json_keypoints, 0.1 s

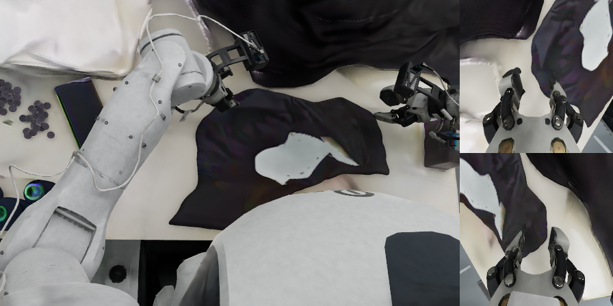R 367 -385 81, 18 53 -83, 88 -46 -11, 51. L 380 -9 82, 15 -58 -80, -92 -38 11, 51. Camera 110 203 858, 17 -26 -95, -3 -96 26
{"right": {"points": [345.6, -448.5, 180.1, 335.9, -368.5, 84.5, 398.2, -401.2, 76.9]}, "left": {"points": [362.2, 60.4, 177.7, 347.8, -22.9, 85.5, 412.7, 4.1, 78.0]}}

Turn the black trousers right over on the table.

{"right": {"points": [343.5, -451.8, 175.4, 333.9, -372.0, 79.7, 395.6, -404.4, 72.2]}, "left": {"points": [363.0, 58.5, 172.9, 348.6, -24.5, 80.4, 413.3, 2.5, 73.0]}}
